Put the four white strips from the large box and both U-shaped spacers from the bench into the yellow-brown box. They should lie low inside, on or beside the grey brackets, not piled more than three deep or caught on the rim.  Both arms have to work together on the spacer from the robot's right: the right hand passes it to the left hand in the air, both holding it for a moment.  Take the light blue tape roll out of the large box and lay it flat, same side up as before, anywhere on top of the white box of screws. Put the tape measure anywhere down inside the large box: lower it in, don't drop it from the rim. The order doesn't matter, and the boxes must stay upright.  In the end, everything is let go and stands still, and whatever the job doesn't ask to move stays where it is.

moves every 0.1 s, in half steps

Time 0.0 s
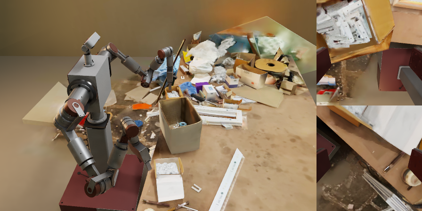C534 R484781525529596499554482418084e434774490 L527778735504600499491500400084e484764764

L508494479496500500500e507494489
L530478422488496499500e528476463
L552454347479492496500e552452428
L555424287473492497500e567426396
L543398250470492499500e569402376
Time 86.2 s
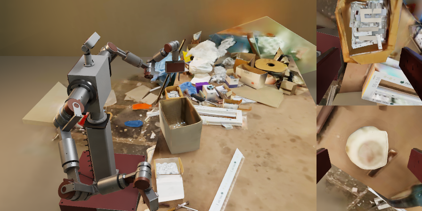C534 R490808473505600502546500411083e412762466 L536771746500600500599500515063e487750779

R496554504e485518508
R498512502
hold
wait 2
R500512500
R500524500
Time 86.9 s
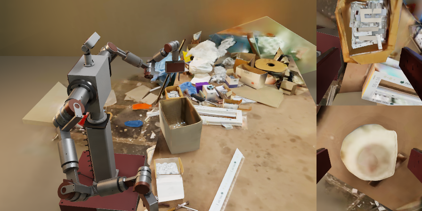C534 R490813473505600502545500411083e410765466 L536771746500600500599500515062e487750779

R500528500
R500528500
R498522500
R498510500502502500460
R500502500502502500460
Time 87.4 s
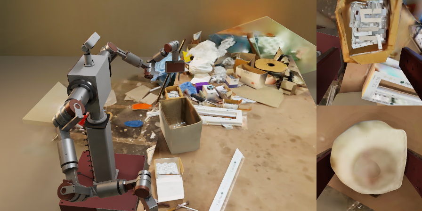C534 R489818473505600503545500411064e408766467 L536771746500600500599500515062e487750779

R500500500500500500460
R500500500500500500460
R500500500500500500460
R500500500500500500460
R500454500
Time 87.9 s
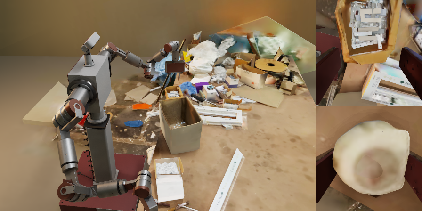C534 R489817473505600503545501411061e409765467 L536771746500600500599500515062e487750779

R500406500
R502388500
R502388500
R502388500
R502388500
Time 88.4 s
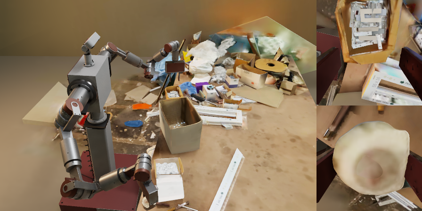C534 R489789473504600503545501411061e417758465 L536771746500600500599500515062e487750779

R502434500
R502480500
hold
hold
R509500507e509502505
R529498529504498496490e528508517
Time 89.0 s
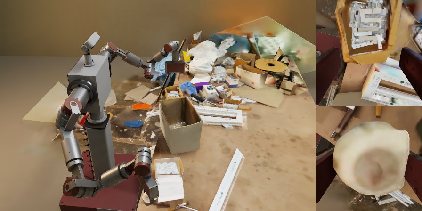C534 R491783475506600503545500411061e423755466 L536771746500600500599500515062e487750779

R559492560507496491490e552514536
R583486592511496489490e579518558
R602480624513496487490e597520580
R611470653517494486490e610518601
R612458679521492486490e614510620
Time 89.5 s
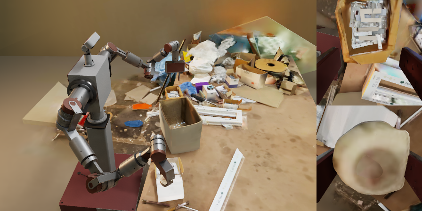C534 R514778504516598515549506413061e444759485 L536771746500600500599500515062e487750779

R606448700521492486490e612504639
R594440717523490487490e605494653
R575432727523488489490e592484663
R553426730523488491490e577476669
R533424728521488494490e561470668
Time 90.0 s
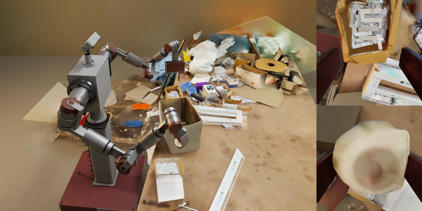C534 R534762560523591536556518419061e467757524 L536771746500600500599500515062e487750779

R514426716520488498490e542464662
R498430697516486500490e526462648
R485438673514488500490e514464629
R477450639510490501490e503472604
R479464603508492499490e498478577
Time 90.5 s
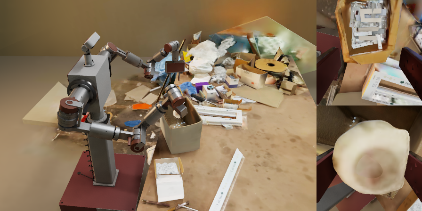C534 R532746604518585549564528428061e473748557 L536771746500600500599500515062e487750779

R486478560504494500490e497488545
R494492523e500494518
R498498504
hold
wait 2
R503512510498502502490e498502504
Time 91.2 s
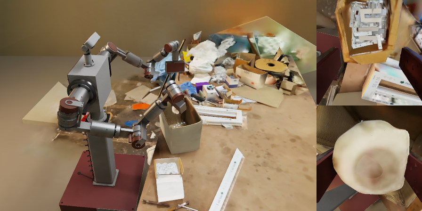C534 R532745609518585550564528429061e473747563 L536771746500600500599500515062e487750779

R515550530493504507490e496506515
R526600555483504514490e491510527
R528646569474506517490e486512536
R523678566468508516490e482516540
R513698549461508514490e481516542
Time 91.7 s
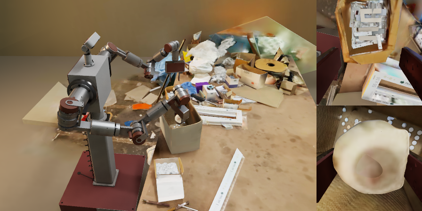C534 R538779623509595530557520420061e470750570 L536771746500600500599500515062e487750779

R503698526459508511490e481514542
R496676504462506506490e482514536
R495636490470502503490e485510528
R495580489482500502490e492506517
R498530496494500501490e497502506
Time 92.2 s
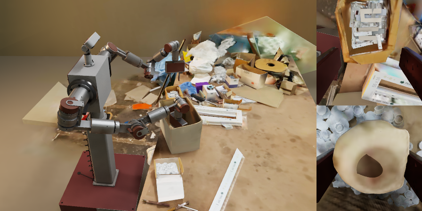C534 R537814624504600505553502415061e466753577 L536771746500600500599500515062e487750779

R500506500
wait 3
R500502500
R500504500
R500504500
R500506500
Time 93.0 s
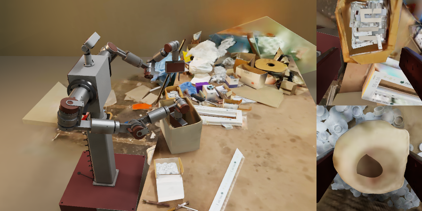C534 R538815624505600505553501415061e466753577 L536771746500600500599500515062e487750779

R500506500
R500504498
R500504500
R500506500
R500500500
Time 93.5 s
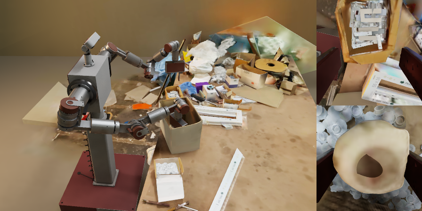C534 R538815624505600505553502415061e466753577 L536771746500600500599500515062e487750779

R500500500
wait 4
R500500500500500500514
R500500500500500500514
R500500500500500500510
hold
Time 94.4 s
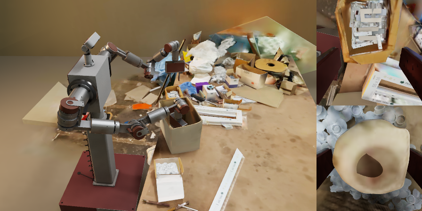C534 R537816624505600505553502415075e466753577 L536771746500600500599500515062e487750779

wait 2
R500460500
R500422500
R502444500
R500484500
hold
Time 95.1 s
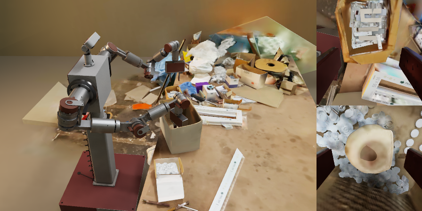C534 R538806624505600505553501415075e468750577 L536771746500600500599500515062e487750779

hold
R500486502504500500500e502498498
R501448508514498500500e505496489
R501400510526496499500e510494479
R500358500534494494500e515494468
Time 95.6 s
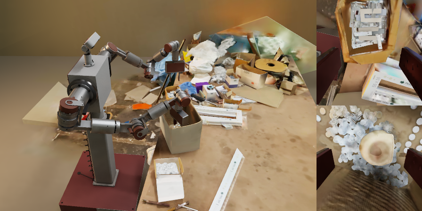C534 R537791626506598518555512417075e469749574 L536771746500600500599500515062e487750779

R494334481537492490500e516494460
R487326457539492488500e515492456
R481334440534492484500e514492458
R476360432528494483500e512492460
R477394438521496486500e509494469
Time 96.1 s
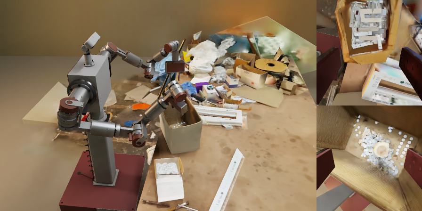C534 R533752615515588545563527427075e472747565 L536771746500600500599500515062e487750779

R485438459511498491500e506496481
R494478485506498495500e501500492
R498496496
hold
hold
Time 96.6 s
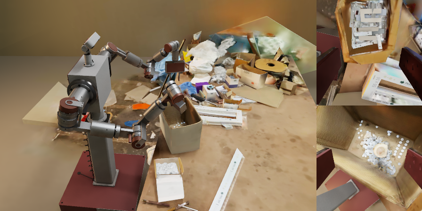C534 R532745609518584550565528429075e473747562 L536771746500600500599500515062e487750779

hold
hold
hold
hold
hold
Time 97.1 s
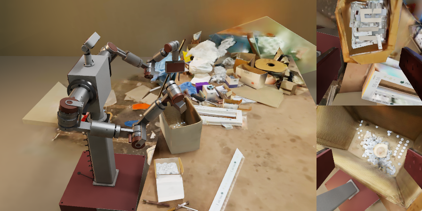C534 R532745609518584550565528429075e473747562 L536771746500600500599500515062e487750779

hold
hold
hold
hold
hold
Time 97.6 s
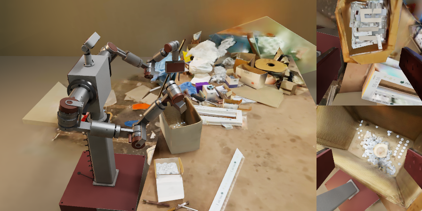C534 R532745609518584550565528429075e473747562 L536771746500600500599500515062e487750779

done
